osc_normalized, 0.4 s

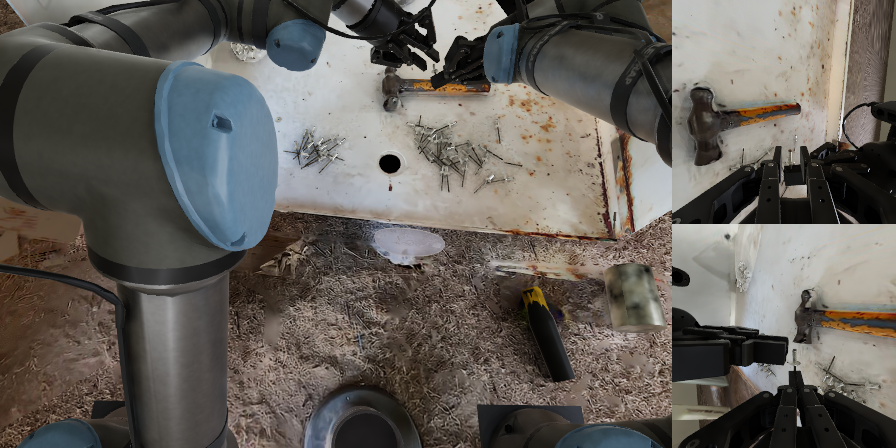R 626 -182 114, -1 74 -68, 9 -67 -73, 2. L 663 -163 128, 0 -74 -67, 0 -67 74, 24. Camera 76 -5 750, 38 1 -92, 1 -100 -1

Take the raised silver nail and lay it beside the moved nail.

[-0.103, -0.390, -0.162, -0.456, 0.013, -0.052, 1.00, -0.057, 0.345, 0.230, 0.432, 0.004, 0.000, -0.52]
